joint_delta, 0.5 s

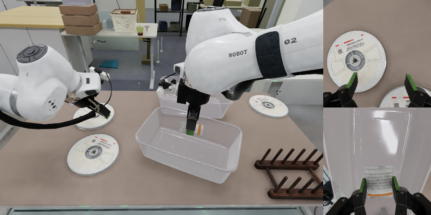R joints 28 -16 13 -137 5 121 -33, 335 -107 134, -1 0 -100, 96 -27 -1, 49. L joints -19 -16 0 -158 1 171 15, 471 237 82, 45 -16 -88, -52 -85 -11, 87. Camera -83 6 544, 78 -3 -62, -2 -100 2

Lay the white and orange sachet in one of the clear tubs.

R500577509439485639513460
